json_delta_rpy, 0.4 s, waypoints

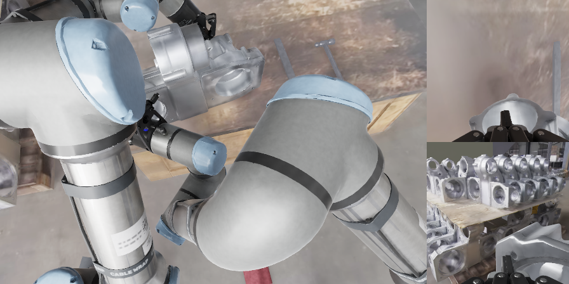R 404 362 144, 31 93 -21, 95 -32 0, 0. L 710 143 99, 4 -54 -84, 18 -83 53, 0. Camera 84 4 792, 40 12 -91, 14 -99 -7

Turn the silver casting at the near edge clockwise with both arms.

{"right": {"position": {"x": 6.6, "y": 7.7, "z": -2.1}, "rotation": {"roll": 0.0, "pitch": 0.0, "yaw": -1.0}}, "left": {"position": {"x": -9.4, "y": -11.1, "z": -0.5}, "rotation": {"roll": -0.3, "pitch": 1.8, "yaw": -0.6}}}
